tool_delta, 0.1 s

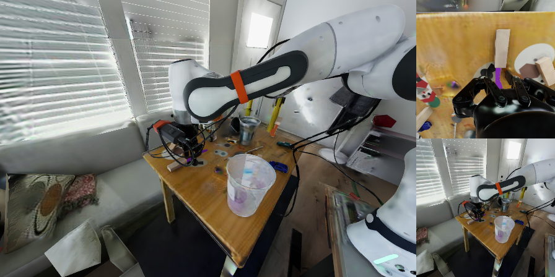R -70 358 416, 0 100 -1, -70 1 71, 44. Camera 371, 1 54 84, 100 -1 0

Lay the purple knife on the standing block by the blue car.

R497501501499499499499
